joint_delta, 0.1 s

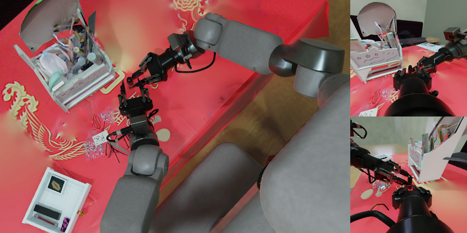R joints -36 66 -10 36 13 22 -50, 511 -111 16, 32 78 -53, 92 -38 0, 18. L joints 34 -76 53 -64 -47 -10 -25, 510 -113 52, 75 -49 -44, -54 -84 1, 39. Camera 139 88 1353, 15 -16 -98, -72 -69 0

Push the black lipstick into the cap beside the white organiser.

R500500500500500500500482 L501502499501498495504501
